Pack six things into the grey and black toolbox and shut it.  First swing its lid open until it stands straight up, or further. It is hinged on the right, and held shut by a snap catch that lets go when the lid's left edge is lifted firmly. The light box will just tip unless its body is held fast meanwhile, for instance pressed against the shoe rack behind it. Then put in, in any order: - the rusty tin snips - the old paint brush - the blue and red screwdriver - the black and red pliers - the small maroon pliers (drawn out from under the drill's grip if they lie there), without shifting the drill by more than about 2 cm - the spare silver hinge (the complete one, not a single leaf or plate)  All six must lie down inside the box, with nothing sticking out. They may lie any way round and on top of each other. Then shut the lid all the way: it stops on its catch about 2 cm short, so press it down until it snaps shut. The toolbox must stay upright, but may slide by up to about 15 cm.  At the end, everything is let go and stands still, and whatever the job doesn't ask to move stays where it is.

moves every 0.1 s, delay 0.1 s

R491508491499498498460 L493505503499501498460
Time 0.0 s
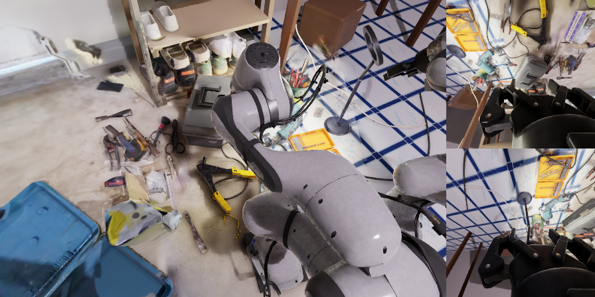C554 R650663445486587547403497477088e671621296 L512666412490589545403501477088e560620271

R481517483498496496460 L485509506498501497460
R473524475497494495460 L478514510497502495460
R476519476498495496460 L479511511498502496460
R475519474498495496460 L477511514497503496460
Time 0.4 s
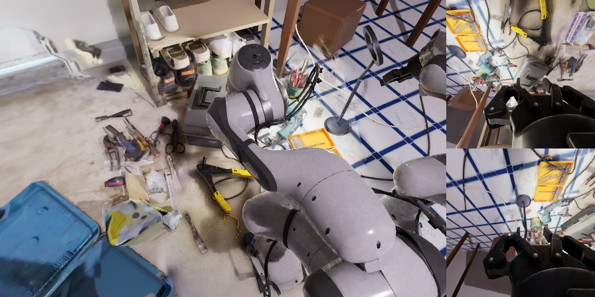C554 R646668442488589544404500473061e671622295 L509669412493590544403504477060e559618273

R473520472497495496460 L476511515497503496460
R468523468497494496460 L474512517497504495460
R474518474497496497463 L479509515498504496464
R472518477497495497473 L479510517498504496473
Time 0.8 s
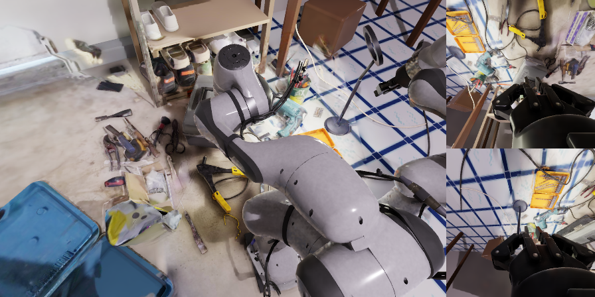C554 R638674436490591541406504467023e674625293 L503673414497591541403507478021e555612279

R469519480497495496482 L478510518498504495483
R463523480496494495491 L476511518498504494493
R469518484497496496500 L481509516498503495500
R467518490496496496500 L480509517498503495500
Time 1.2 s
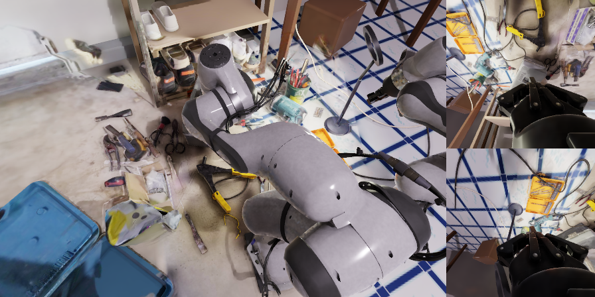C554 R630680430492592538408508461000e676626293 L497676417502592539403510480000e550607285

R463518496496495496500 L479510518498504495500
R456521499496494496500 L476512519498504494500
R463516502496496497500 L480509517499503495500
R460516505496496497500 L479510517499503495500
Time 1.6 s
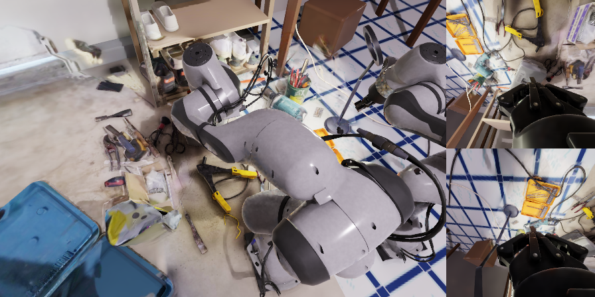C554 R621685428494593536411512455000e677622297 L491680419507593536403514482000e545603292

R456514508496495496500 L478510518498503495500
R450514510496494495500 L476512518498504494500
R457511509496496497500 L480510515498503495500
R455513510495496497500 L479511515498504495500
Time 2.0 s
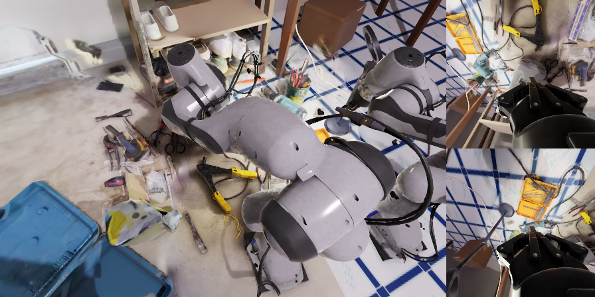C554 R612690429497594533415515450000e674614305 L485683422512593534403518483000e540599300

R453514512495495497500 L479511515497504495500
R448516512495494496500 L477512515497504494500
R457512511495496497500 L481509513497504495500
R456514513495496496500 L480510513497504495500
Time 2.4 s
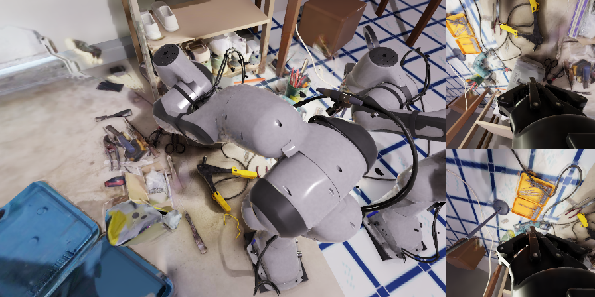C554 R601695430499595530419517444000e668605316 L479687425516593532404522484000e536597309

R456514517496496495500 L479510514497504494500
R453515521496495494500 L477512515497504493500
R462512520497496495500 L481509512497503495500
R461513524498496497500 L479510513497504495500
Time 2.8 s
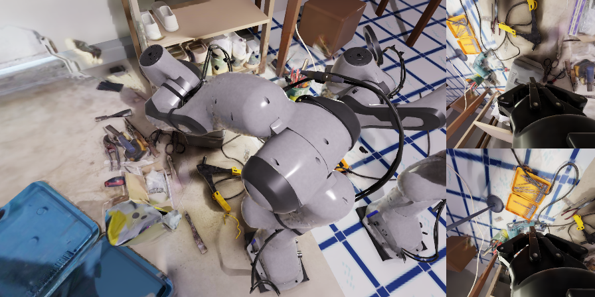C554 R590699432502597526423518439000e661599328 L473690427521593530405527486000e533595319

R460514527498497498500 L479511514496504495500
R457516530499496498500 L476512515497504494500
R464512525 L479510513497504496500
R463514527500498501500 L478511514497504496500
